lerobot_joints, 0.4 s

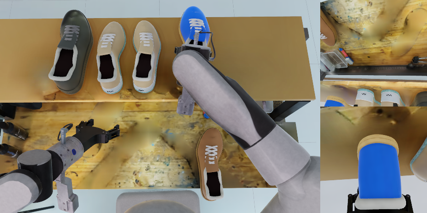R joints 146 13 -128 -67 16 -37 70, 552 -107 376, 56 -11 -82, 17 98 -1, 62. L joints -151 64 100 -121 -15 -38 -76, 338 142 365, 55 -32 -77, 27 94 -20, 69. Camera 151 -7 1118, 31 -1 -95, -1 -100 0
{"right_j1.pos": 146.3, "right_j2.pos": 12.7, "right_j3.pos": -128.1, "right_j4.pos": -67.1, "right_j5.pos": 16.4, "right_j6.pos": -37.1, "right_j7.pos": 70.2, "right_grip.pos": 89, "left_j1.pos": -151.3, "left_j2.pos": 64.3, "left_j3.pos": 100.5, "left_j4.pos": -120.9, "left_j5.pos": -14.7, "left_j6.pos": -38.4, "left_j7.pos": -75.9, "left_grip.pos": 100}

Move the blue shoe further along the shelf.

{"right_j1.pos": 147.5, "right_j2.pos": 30.3, "right_j3.pos": -125.8, "right_j4.pos": -76.1, "right_j5.pos": 5.0, "right_j6.pos": -46.1, "right_j7.pos": 66.1, "right_grip.pos": 31, "left_j1.pos": -151.3, "left_j2.pos": 64.3, "left_j3.pos": 100.5, "left_j4.pos": -120.9, "left_j5.pos": -14.7, "left_j6.pos": -38.4, "left_j7.pos": -75.9, "left_grip.pos": 100}
